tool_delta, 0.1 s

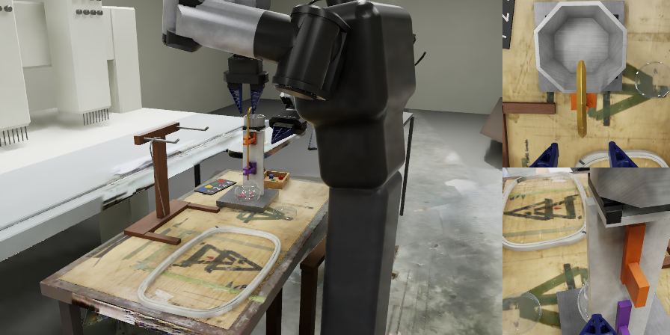R 68 326 1305, -50 30 -81, -85 -1 53, 0. L -10 215 1212, 6 99 15, 94 0 -34, 33. Camera 497, 0 30 95, 100 0 0

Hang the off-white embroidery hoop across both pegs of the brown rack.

R500500500500500500500 L495501486500500500501
